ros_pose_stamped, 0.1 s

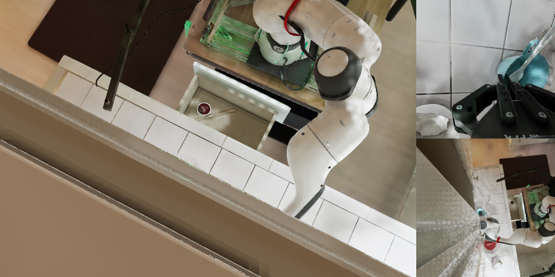R 677 -46 57, 1 -23 -97, 5 -97 23, 7. Camera 707 41 1516, -20 -9 -98, -39 92 0
pose: {position: {x: 0.6773, y: -0.0462, z: 0.0566}, orientation: {x: 0.993, y: 0.025, z: 0.003, w: 0.115}}
gripper: {position: 0.0073}

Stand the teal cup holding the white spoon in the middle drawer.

pose: {position: {x: 0.6775, y: -0.0467, z: 0.0566}, orientation: {x: 0.993, y: 0.025, z: 0.004, w: 0.116}}
gripper: {position: 0.0000}
